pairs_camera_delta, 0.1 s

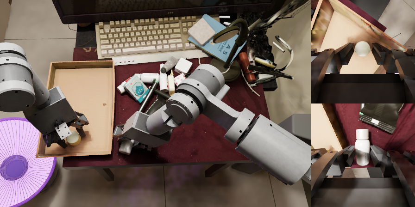R -77 109 747, -36 29 89, 89 39 23, 36. L -237 98 738, 4 50 86, -83 50 -25, 44. Camera 756, 4 -40 -92

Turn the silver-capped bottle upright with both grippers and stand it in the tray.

R: grip=-7 | L: grip=+1
